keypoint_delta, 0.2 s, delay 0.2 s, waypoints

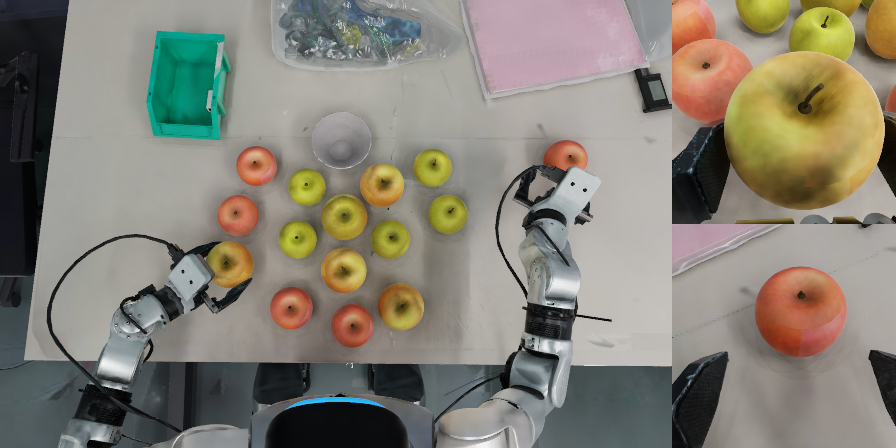R 363 797 228, 40 52 75, 88 2 -48, 82. L -180 788 87, 67 50 55, 64 -1 -77, 72. Camera 852, -1 98 19, 100 1 0

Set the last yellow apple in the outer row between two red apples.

R501499504505503501510499490 L501501498493500510509500490
